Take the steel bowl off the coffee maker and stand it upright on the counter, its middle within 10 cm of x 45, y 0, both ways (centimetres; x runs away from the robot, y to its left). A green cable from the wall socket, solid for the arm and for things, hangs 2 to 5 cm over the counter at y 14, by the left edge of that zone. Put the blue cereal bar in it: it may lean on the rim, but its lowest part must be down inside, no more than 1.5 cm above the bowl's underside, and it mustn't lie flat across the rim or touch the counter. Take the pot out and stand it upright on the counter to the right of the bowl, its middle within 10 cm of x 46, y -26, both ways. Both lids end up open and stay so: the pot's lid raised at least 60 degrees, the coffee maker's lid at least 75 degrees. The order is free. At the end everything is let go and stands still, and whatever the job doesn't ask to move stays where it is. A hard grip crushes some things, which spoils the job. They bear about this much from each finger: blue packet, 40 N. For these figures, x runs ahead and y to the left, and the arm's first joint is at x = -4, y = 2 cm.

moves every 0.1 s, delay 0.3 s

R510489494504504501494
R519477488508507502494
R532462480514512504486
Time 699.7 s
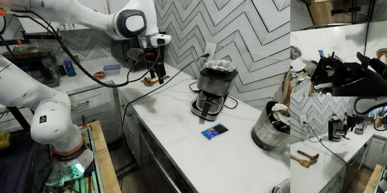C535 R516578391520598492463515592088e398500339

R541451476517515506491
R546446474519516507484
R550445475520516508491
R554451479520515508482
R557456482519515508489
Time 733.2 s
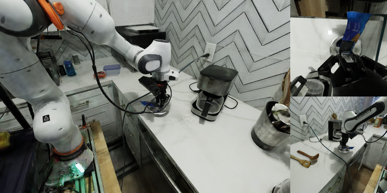C535 R521619396502600500451501587040e424500348

R500509504
R499509503
R498510503
R498509502
R497506502
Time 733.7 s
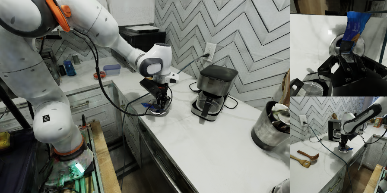C535 R523622397502600499451502587040e427501350

R497503502
R496501502
R496501502
R496501502
R496501501
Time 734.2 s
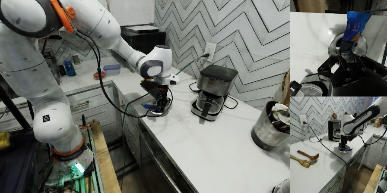C535 R523625397502600499451502587040e428501351

R496501501
R496501501
R496500501
R496500500
R497500500
R498500499
R498500499
hold
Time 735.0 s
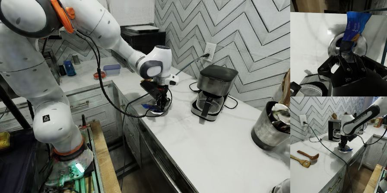C535 R523625398502600500451501587040e428501351

hold
hold
hold
hold
hold
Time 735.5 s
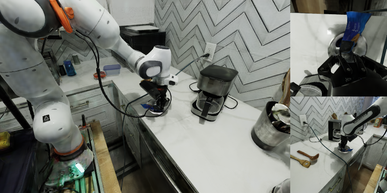C535 R522625398502600501451500587040e428501351

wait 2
R501500499500500500514
R501500499500500500514
R501500499500500500514
R501499500500500500507
R502498501
R502498502
R502498502
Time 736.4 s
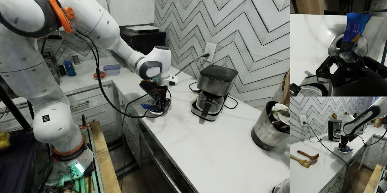C535 R522625397502600500452500588054e428501351

R502498502
R502498501
R502498501
R501499501
R502484501501499499500
R502470501502498498500
R504451499504496497500
R504437496504494497500
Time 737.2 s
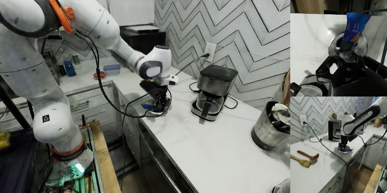C535 R522625398502600501452500587054e427501350

R513440485507491494500
R522449476509489492500
R529468468510488491500
R533484465510489491500
R534495467509489491500
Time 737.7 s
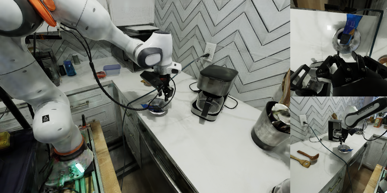C535 R527607398510599507447499585054e420499346

R534501468508489491500
R534502470508489491500
R536503471508489491500
R538503471508489490500
R540502472508489490500
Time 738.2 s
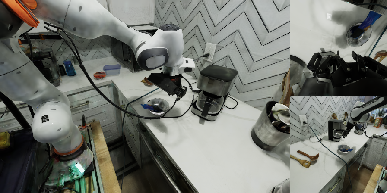C535 R540598385520596522436496577054e417499341

R541501473507489490500
R543500474507489490500
R542500476506490490500
R538501480505490492500
R532503484504491494500
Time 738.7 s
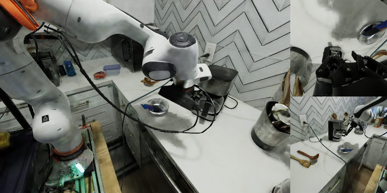C535 R552596373528589536427495569054e422499340

R523504491502493496500
R520504493502494497500
R517503494502494498500
R516503494502494498500
R514503492502495498500
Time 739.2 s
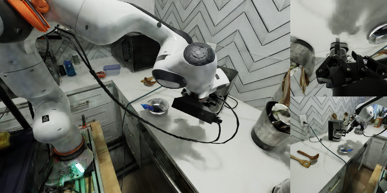C535 R562595365534583545422498562054e429501341

R513504492501495498500
R512504492501496498500
R512504492501496498500
R512504493501496499500
R509504494501496499500
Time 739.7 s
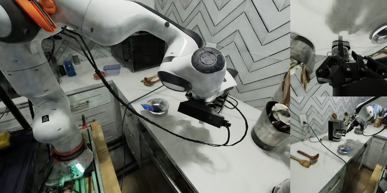C535 R566594363535580549419499559054e433501342

R507505496
R505505497
R504505498
R503505498
R503505498
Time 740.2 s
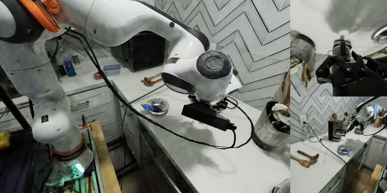C535 R569594361536578551418500557054e435502343

R503505498
R503503499
R502502500
hold
hold
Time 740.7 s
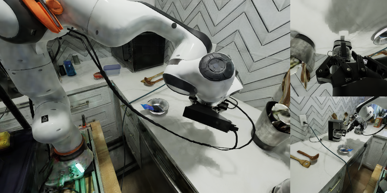C535 R569595361535578551417500556054e436502343

hold
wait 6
R504502509500501500500
R510504517
R510505516
R514507516499502500500
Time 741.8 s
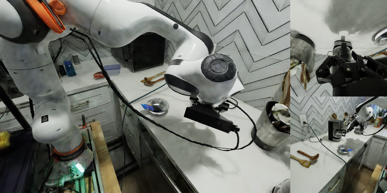C535 R570596361535579551417500556054e437503344

R516509514498503501500
R517509512498504500500
R517508511498504500500
R515508510498504500500
R514507508499504500500
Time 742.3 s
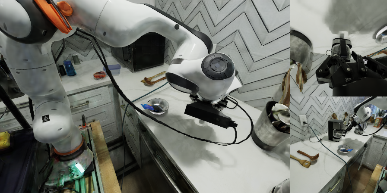C535 R572596367534578553416499555054e439504346

R513506508499504500500
R512506507499503500500
R512506507499503501500
R511505506499503501500
R510505504499503501500
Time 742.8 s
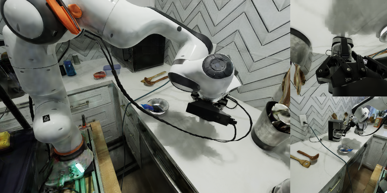C535 R575598371534578552417500555054e442505348

R508504502499503500500
R507503501499503500500
R506503501499503500500
R506503501499503500460
R505503500499503500460
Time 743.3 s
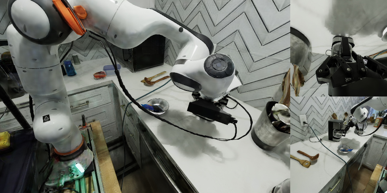C535 R576599372534578552417500555054e444506349

R503502500499502500460
R502501499499501500460
R501500498500500500469
R500500498500500500474
R500500498500500500474
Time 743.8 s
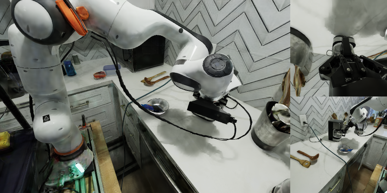C535 R578600373536579551418500557029e444506350

R500500498500500500474
hold
hold
hold
hold
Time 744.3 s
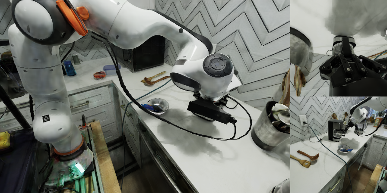C535 R578600373536579550418500558027e444506350

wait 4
R495497496
R491493492
R480492482
R469490473
R467490475
R466490479500505500490
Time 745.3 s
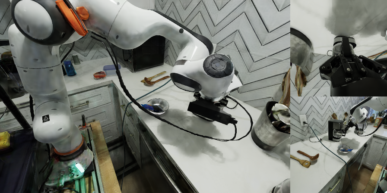C535 R578600371536579550419500558027e444506349

R467490485501512500490
R470489490501519499490
R470489494501524499490
R470489498501526499490
R470489499501526499490
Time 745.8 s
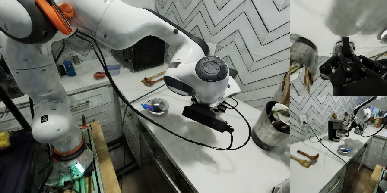C535 R572600362539580546424500565027e438503345

R471490499502527499490
R472491497502527499490
R475492497502523498490
R479492496501519498490
R482493495501516498490
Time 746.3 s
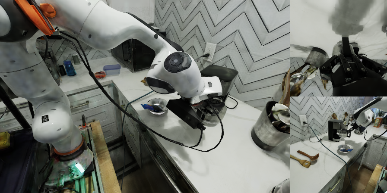C535 R566599359552580529450501587027e428500343

R484493494501515498490
R485494494501514498490
R485494495501514499490
R485494495501514499490
R486494495500514498490
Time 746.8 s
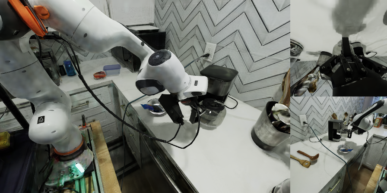C535 R562600358558580516473500596027e423500343

R487494496500514498490
R487494496500514498490
R487493496500514498490
R488492495499514497490
R487492493499519496490
